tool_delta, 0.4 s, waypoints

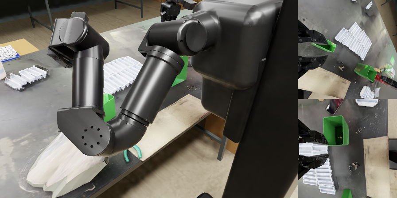R 86 439 1157, -13 99 1, -75 -9 -65, 30. L -202 439 790, 15 74 65, 98 -2 -21, 32. Camera 740, 0 58 81, 100 0 0

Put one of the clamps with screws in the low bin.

R500500500500500500501 L518531635472500488499
